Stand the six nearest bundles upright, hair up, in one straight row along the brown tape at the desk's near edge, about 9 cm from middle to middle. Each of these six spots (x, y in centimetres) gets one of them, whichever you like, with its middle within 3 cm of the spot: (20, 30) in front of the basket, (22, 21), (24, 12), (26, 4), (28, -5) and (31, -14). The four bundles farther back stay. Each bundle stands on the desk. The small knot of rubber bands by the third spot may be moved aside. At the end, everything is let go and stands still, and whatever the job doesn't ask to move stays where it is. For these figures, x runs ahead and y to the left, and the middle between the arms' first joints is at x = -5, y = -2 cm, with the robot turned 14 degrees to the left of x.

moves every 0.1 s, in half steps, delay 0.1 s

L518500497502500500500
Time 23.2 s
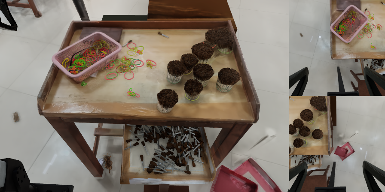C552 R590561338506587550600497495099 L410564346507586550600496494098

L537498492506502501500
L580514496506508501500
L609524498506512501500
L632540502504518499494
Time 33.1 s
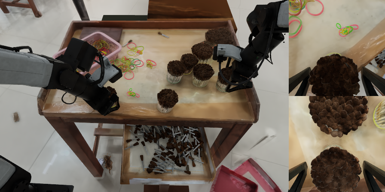C552 R559630366467594509522499598099 L461634349537587534572496431088

R503502504
R501498506
R501498506
R501498506
R501498504
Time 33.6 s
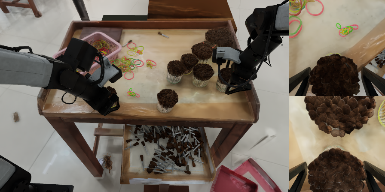C552 R559632366467594508522499598099 L461634349537587534572496431088

R503500504
hold
hold
hold
R502500502500500500460
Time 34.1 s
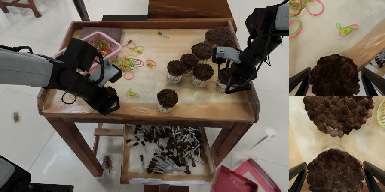C552 R559632366467594509522499598099 L461634349537587534572496431088

R502500502500500500460
R500498502500500500460
R500500500500500500473
R500500500500500500475
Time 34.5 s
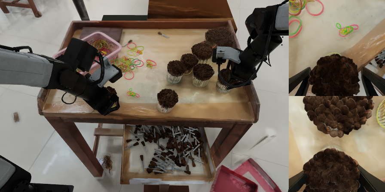C552 R559632366467594509522499598060 L461634349537587534572496431088

R500500500500500500475
R500500500500500500475
R503468504504504499490 L505468509504502497500
R503436508506506499490 L511434517508502497500
R495418481506516499490 L515396518506510501500
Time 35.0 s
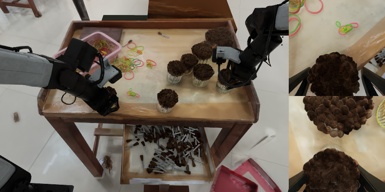C552 R559631365467594508522500598060 L461634348536588532572496431088

R488402461512524498490 L520366523505518503500
R469412442512532498490 L541380518501522506500
R450438435510536498490 L561404513499524508500
R411466437504546499490 L591438502498522510500
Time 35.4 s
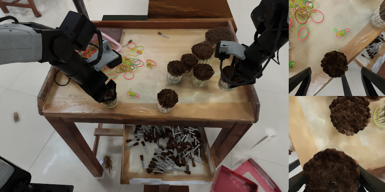C552 R556621359469594513530497595060 L462617349534591526568496427088

R389478438500558502490 L611470495494520513500
R379482450500562502490 L586498493494510511500
R387484463498566502490 L552512498493498509500
R424516479498562500490 L522510501497492507500
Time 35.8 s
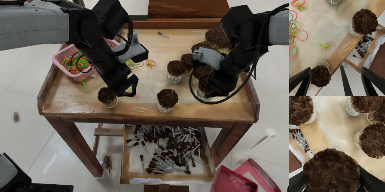C552 R536620349471594519546496589060 L478613346532593517557495418088

R456546490498556500490 L513502508501492504500
R489558494495542497490 L509496509502494502500
R509562493493532495490 L511494506
R509544493495518495490 L511494506
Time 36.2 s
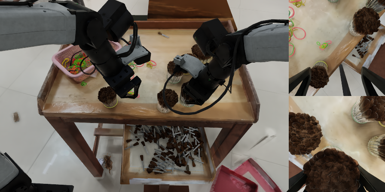C552 R526626348474593524564497577060 L478614346530594517559495420088

R505526493498508498490 L511494506
R502508498 L509496507
L505500503
hold
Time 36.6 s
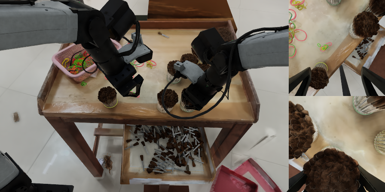C552 R527631347476594524567498575060 L479613347529594518560496420088

hold
hold
hold
hold
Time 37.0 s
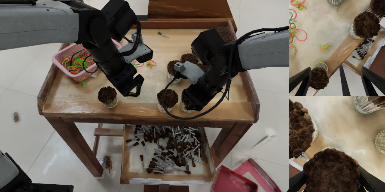C552 R527631347476594523567499574060 L479613347529594518561497421088

hold
R498498502502500500529
R498496502502500500529
R500498500502500500521
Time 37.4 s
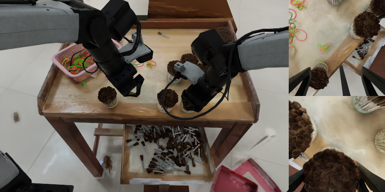C552 R527631347477594524568498574077 L479613347529594518561497421088

R500498500
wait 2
R496464511505500503500
R493430519509502507500
R493390523514500510500
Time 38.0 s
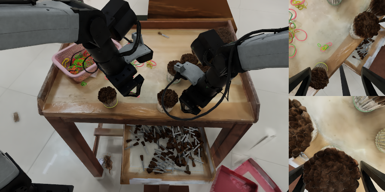C552 R528631347477594524568498574088 L479613347529594518561497421088

R492360529520500515500
R506376542520498515500 L525490504502500498500
R520404554516498514500 L548482509503500495500
R549446582512498514500 L596488504
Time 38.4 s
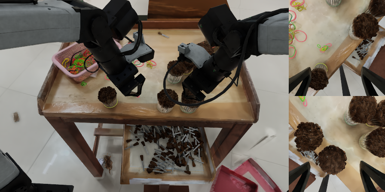C552 R528614350474592530568496573088 L481613348530594518560497420088

R566470601512494514500 L625500495
R573486608510492515500 L634522490500496500507
R569494605508488513500 L626536493500492500507
R544502574505488509500 L570556495498490502500
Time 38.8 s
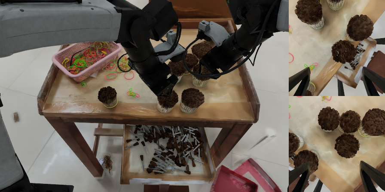C552 R541609365471588536572495570088 L503613346532593517556496417093

R523510547501488508500 L524568496497490505500
R503510520499488506500 L493548497497492507500
R498504514499492506500 L482536499497492507500
R498498512501494506500 L481528497497494507500
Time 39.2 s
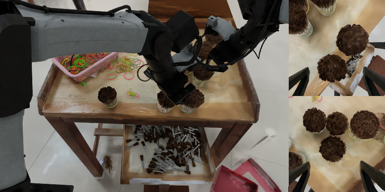C552 R546611371468588536570496572088 L512619345532593517558496419095

R500496514501496504500 L483526496499496506500
R500496514 L483524496499496506500
R500496514 L481524497497496507500
R501500508 L486518498
